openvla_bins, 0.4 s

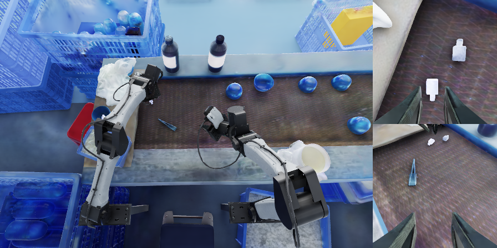R 82 -4 844, -66 -22 72, 58 -76 30, 41. L -191 -147 994, -14 1 99, 93 -35 14, 27. Camera 918, -2 -37 -93

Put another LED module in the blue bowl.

128 128 128 128 128 128 110 128 128 130 129 128 129 98
